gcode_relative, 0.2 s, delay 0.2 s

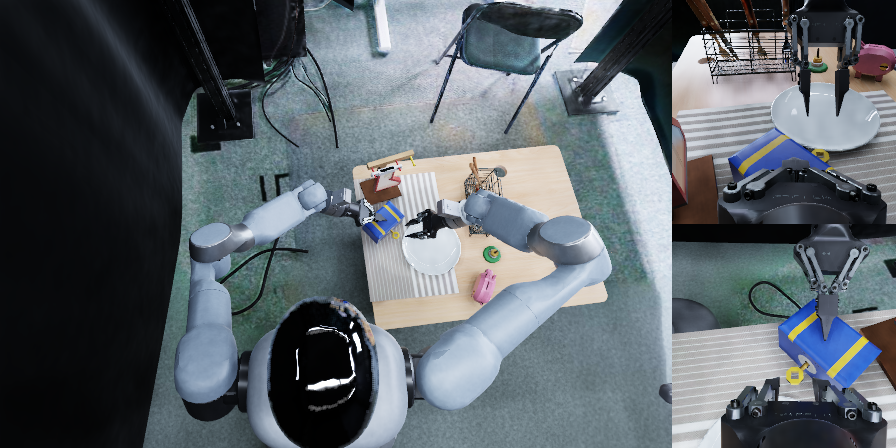R 429 -269 98, 4 55 -83, 100 -6 1, 36. L 474 -200 80, -7 -82 -57, -100 9 0, 0. Camera 33 -9 1393, 31 -2 -95, -2 -100 1

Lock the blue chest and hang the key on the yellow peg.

T1 G91 G1 X0.0 Y2.0 Z-6.0 A1.9 B0.3 C-0.2 S36.7
